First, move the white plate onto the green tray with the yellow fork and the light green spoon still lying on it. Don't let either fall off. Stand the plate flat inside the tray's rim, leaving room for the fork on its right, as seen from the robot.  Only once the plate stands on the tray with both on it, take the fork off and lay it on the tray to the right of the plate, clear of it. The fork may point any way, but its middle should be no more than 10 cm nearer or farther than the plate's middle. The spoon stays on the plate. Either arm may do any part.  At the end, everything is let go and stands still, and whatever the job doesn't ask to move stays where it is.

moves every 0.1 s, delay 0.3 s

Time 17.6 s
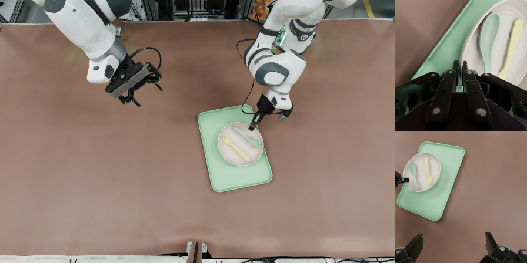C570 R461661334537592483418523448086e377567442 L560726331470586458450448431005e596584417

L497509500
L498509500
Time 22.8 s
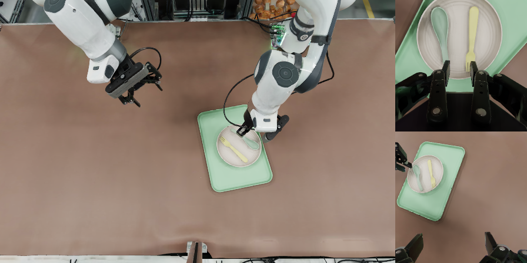C570 R461661334537592483418523448086e377567442 L546703318487599491432484428031e595582422

L496514479503499492500
L498511484502499493500
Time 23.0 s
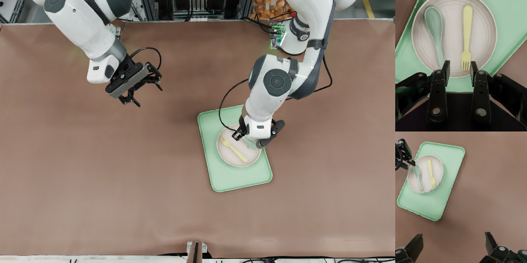C570 R461661334537592483418523448086e377567442 L542702315491600496430491429034e590586418

L500509488501498495500
L502509492501498496500
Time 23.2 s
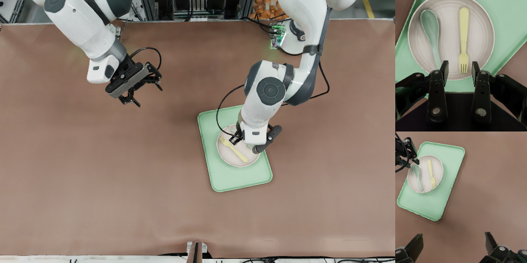C570 R461661334537592483418523448086e377567442 L541703312494600498429494430036e588589416

L503509494500497497500
L503509496500497497500
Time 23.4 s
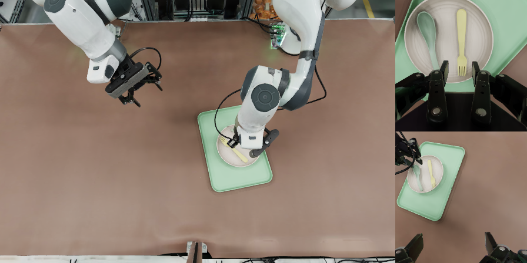C570 R461661334537592483418523448086e377567442 L540705310497600500428497430036e586593413

L503509496500497498500
L502506496500497498500
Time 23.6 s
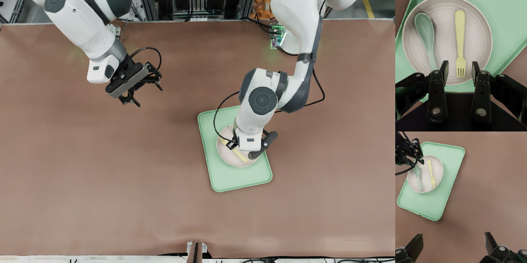C570 R461661334537592483418523448086e377567442 L540707309497600500428498431036e585594412

L502504495500497498500
L501502495499497498500
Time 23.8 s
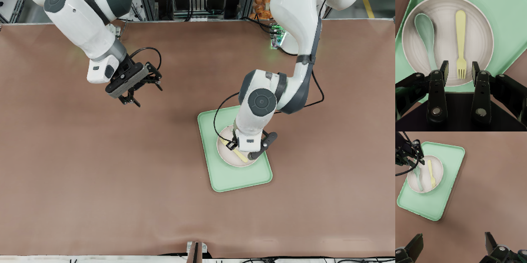C570 R461661334537592483418523448086e377567442 L540708310498600501428499431036e585595412

L501501495499497498500
L501501496499497498500
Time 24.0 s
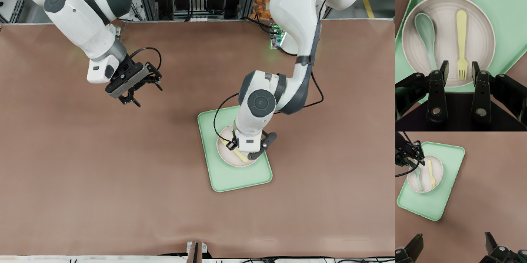C570 R461661334537592483418523448086e377567442 L540709310498600501428499430036e584595411

L502501496499497498500
L502501496499497498500
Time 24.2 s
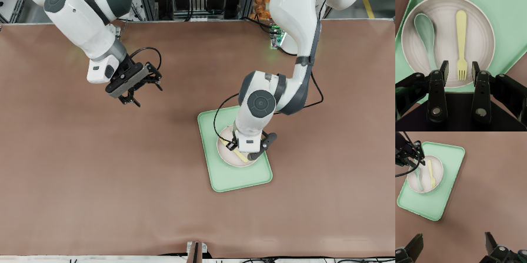C570 R461661334537592483418523448086e377567442 L540709309498600501428499430036e584595411

L502501496499497498500
L502501496499497498500
L502501496499497498500
L502501496
L501501496
L501501497
